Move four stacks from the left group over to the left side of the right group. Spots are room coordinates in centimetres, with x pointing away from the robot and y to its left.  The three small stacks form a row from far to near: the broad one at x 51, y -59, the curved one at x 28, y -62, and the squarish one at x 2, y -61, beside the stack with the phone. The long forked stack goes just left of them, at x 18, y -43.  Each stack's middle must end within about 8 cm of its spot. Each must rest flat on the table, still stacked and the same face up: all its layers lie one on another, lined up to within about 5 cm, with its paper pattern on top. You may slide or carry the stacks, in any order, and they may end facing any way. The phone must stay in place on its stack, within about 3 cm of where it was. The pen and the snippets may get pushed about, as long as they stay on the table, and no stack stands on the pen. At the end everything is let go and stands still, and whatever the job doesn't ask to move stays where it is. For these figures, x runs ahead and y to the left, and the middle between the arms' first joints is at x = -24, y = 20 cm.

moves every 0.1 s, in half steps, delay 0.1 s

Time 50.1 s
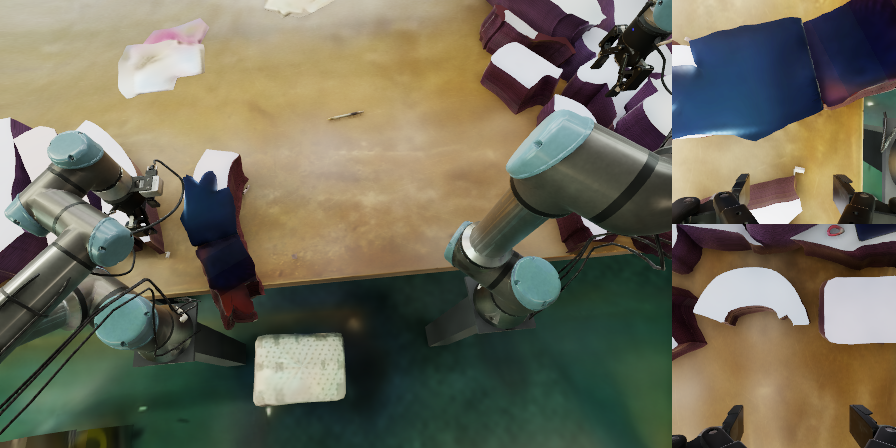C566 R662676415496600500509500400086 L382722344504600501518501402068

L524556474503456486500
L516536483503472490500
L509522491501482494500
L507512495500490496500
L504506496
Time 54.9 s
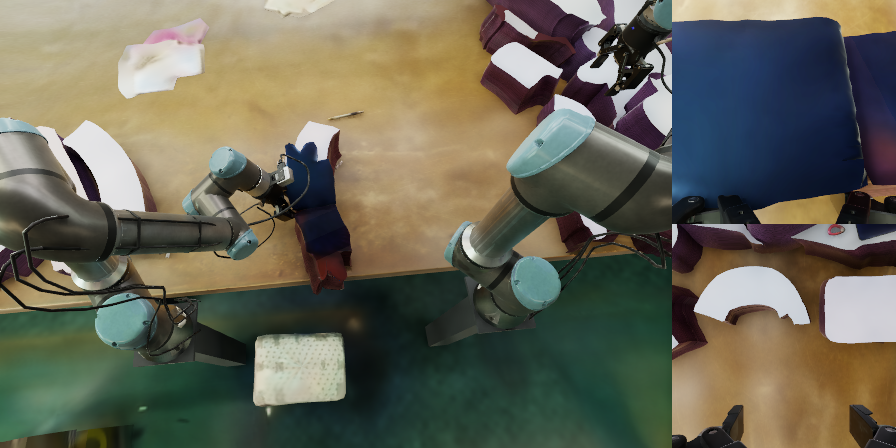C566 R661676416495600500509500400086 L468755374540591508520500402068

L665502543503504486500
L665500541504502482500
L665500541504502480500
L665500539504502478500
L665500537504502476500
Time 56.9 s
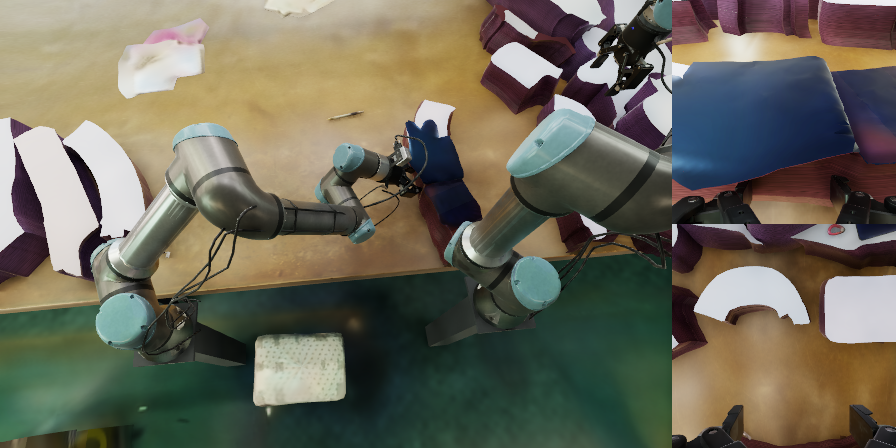C566 R661676416495600500509500400086 L568754395575564516520500402068

L664502527506494476500
L664502527506494480500
L666502525503492484500
L666502525503492490500
L668504525500492496500
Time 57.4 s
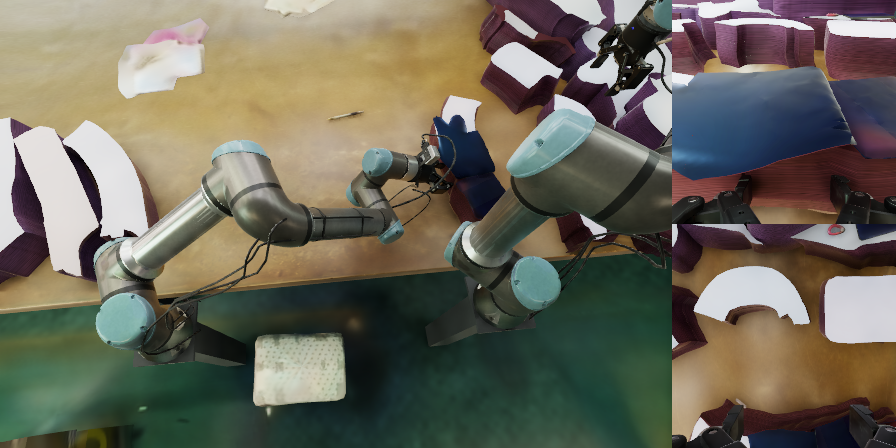C566 R661676416495600500509500400086 L593754400581555520523500403068

L662504527500492498500
L656504526500492500500
L629504522500492500500
L605504516500494500500
L569504510
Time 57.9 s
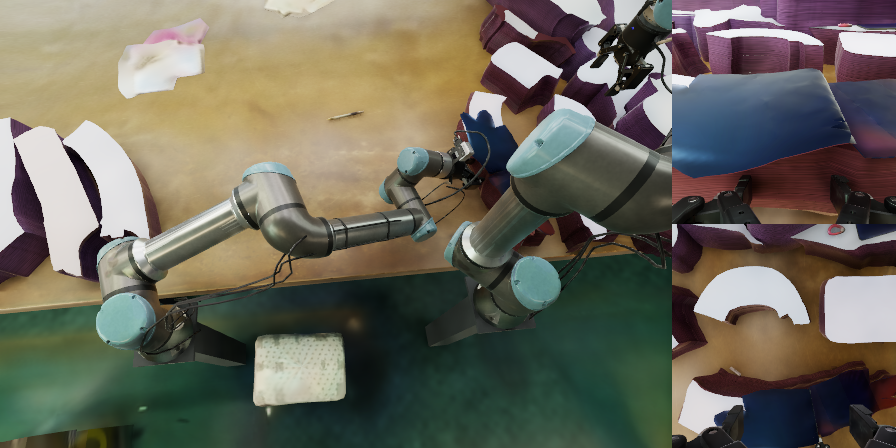C566 R661676416495600500509500400086 L616754404581554523527500404068

L542506506
L522506502
L510506501
L504506498
L502504498
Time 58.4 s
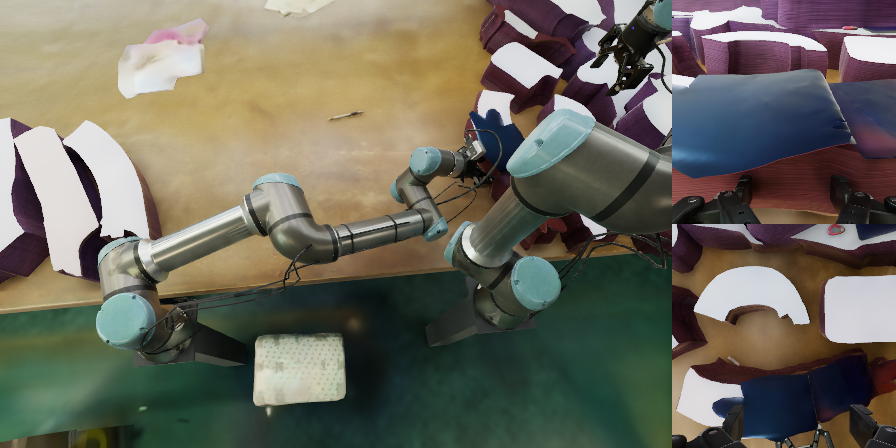C566 R661676416495600500509500400086 L621754405581554524528500404068

L502504498
L500504498
L500504498
L500504498
L500504498
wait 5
L486500495
L473496492
L441488483
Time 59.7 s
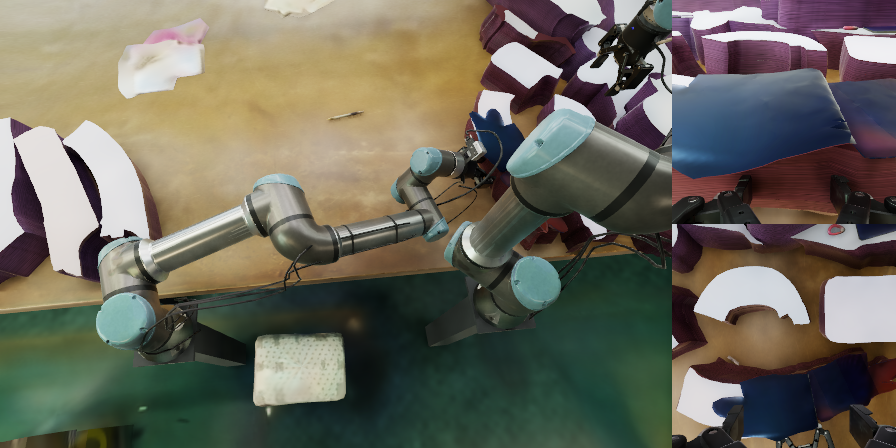C566 R661676416495600500509500400086 L621755404580555524528500404068

L416472476
L396444473
L384428469
L388394472
L398366475
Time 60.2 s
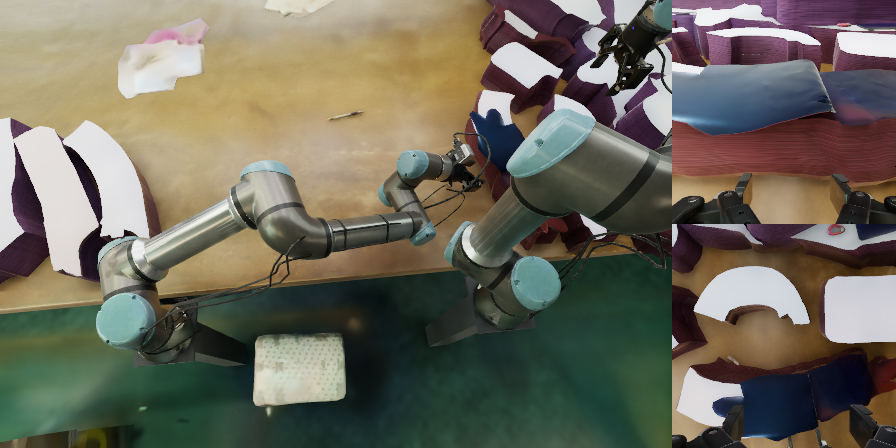C566 R661676416495600500509500400086 L608751400580555524528500404068

L412352478
L423348483
L439370486
L451392492
L466424495
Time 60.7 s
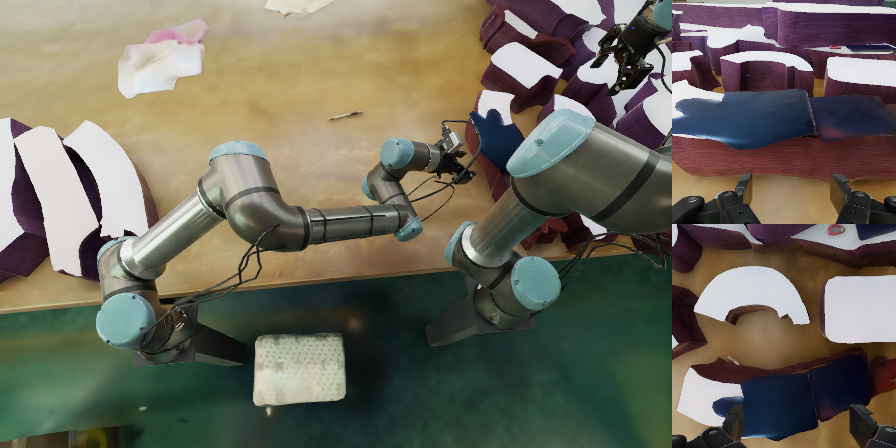C566 R661676416495600500509500400086 L597733396580555524528500404068

L478450498
L486468501
L492478503
L496486504
L498492504
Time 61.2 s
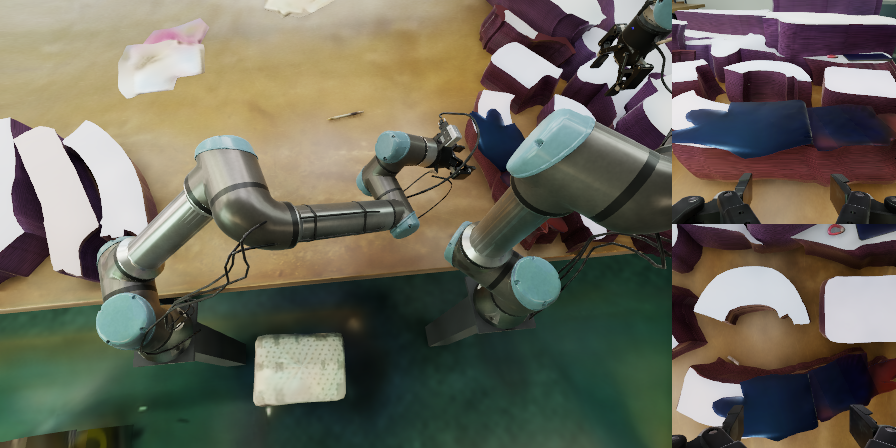C566 R661676416495600500509500400086 L594726396580555524528500404068

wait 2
L502504500
L502504500
L502504500
L502504500
L502506500
L500506500
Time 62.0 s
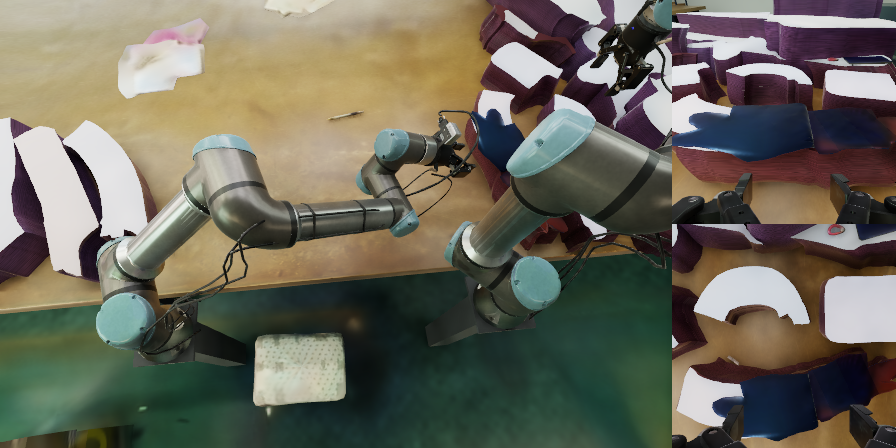C566 R661676416495600500509500400086 L594725396581554524528500404068

hold
hold
hold
hold
hold
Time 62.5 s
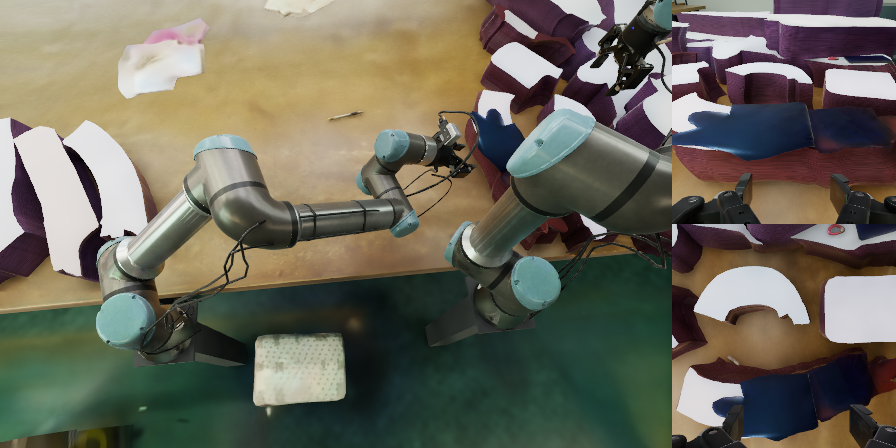C566 R661676416495600500509500400086 L594725396581554524528500404068

hold
hold
hold
hold
hold
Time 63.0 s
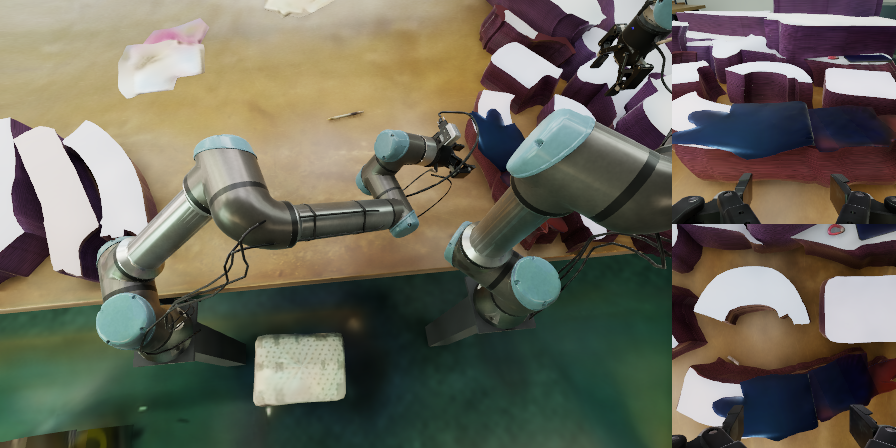C566 R661676416495600500509500400086 L594725396580554524528500404068

hold
hold
hold
hold
hold
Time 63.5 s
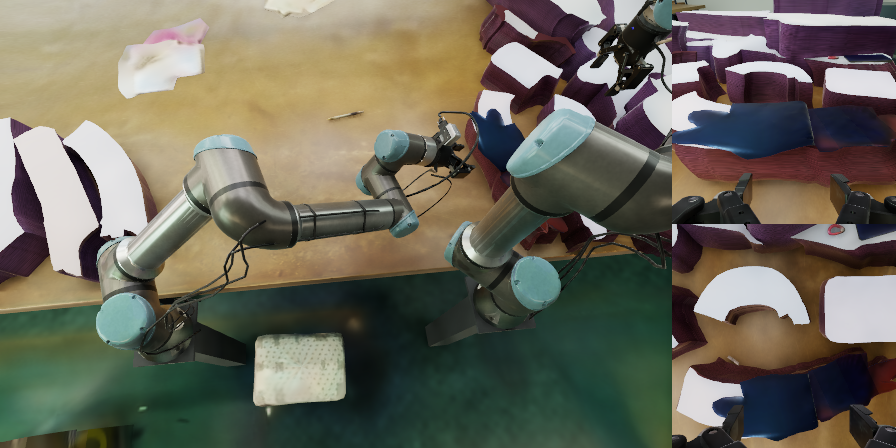C566 R661676416495600500509500400086 L594725396580554524528500404068

done
